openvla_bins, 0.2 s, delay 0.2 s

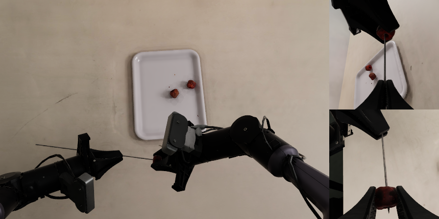R -13 116 751, -76 30 58, 17 -76 63, 21. L -109 107 750, 84 -23 48, -9 83 55, 2. Camera 883, 0 -29 -96

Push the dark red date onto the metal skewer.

127 128 128 128 128 128 41 128 128 128 128 128 128 0
